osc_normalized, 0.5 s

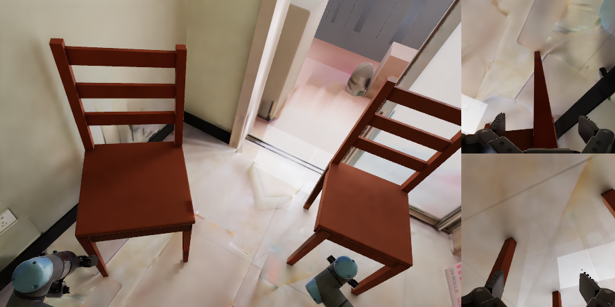R 376 -693 289, 24 -44 -86, 83 55 -5, 87. L 379 353 409, 47 -2 -88, 1 100 -2, 87. Camera -10 8 1447, 66 -15 -74, -5 -99 16

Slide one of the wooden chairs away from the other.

[0.219, 0.738, 0.192, -0.095, 0.146, -0.495, -0.99, 0.000, 0.000, 0.000, 0.000, 0.000, 0.000, -1.00]
